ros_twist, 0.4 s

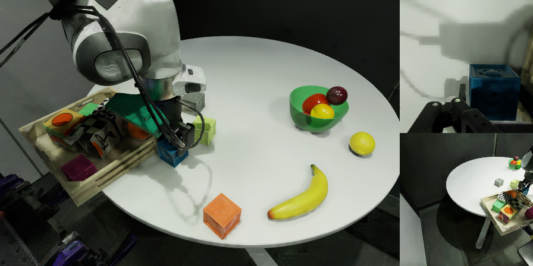R 493 -83 44, 0 0 -100, 2 100 0, 68. Camera 202 -407 492, 57 45 -69, 60 -80 -3

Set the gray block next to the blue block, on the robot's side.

twist: {linear: {x: 0.071, y: 0.033, z: 0.161}, angular: {x: -0.01, y: -0.01, z: 0.09}}
gripper: {position: 0.069}
